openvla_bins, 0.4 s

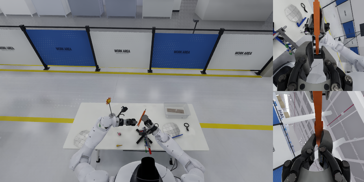R 52 218 1065, -68 -73 -5, 39 -30 -87, 14. L -5 252 1026, 92 9 39, 40 -27 -88, 17. Camera 1323, 0 -70 -71

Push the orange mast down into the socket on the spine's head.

128 128 128 128 128 128 0 121 128 125 128 128 128 36
